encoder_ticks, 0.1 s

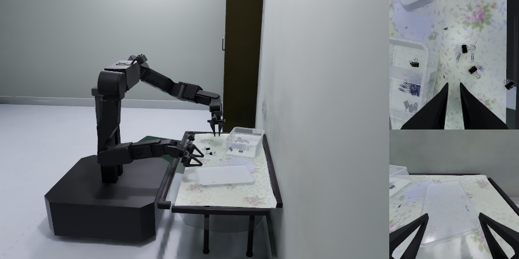R joints 5 5 -1 -106 -4 0 32, 438 -217 105, 93 1 -37, 2 -100 1, 99. L joints 54 -32 -58 65 35 -65 -46, 494 175 92, 9 -36 -93, -99 3 -11, 23. Camera 598 -1754 828, -12 93 -34, 99 12 0
2109,2100,2040,844,2003,2046,2416,99,2662,1683,1384,2790,2444,1304,1529,23

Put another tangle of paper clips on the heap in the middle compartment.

2111,2100,2039,848,2002,2046,2409,99,2622,1703,1375,2805,2462,1318,1523,23
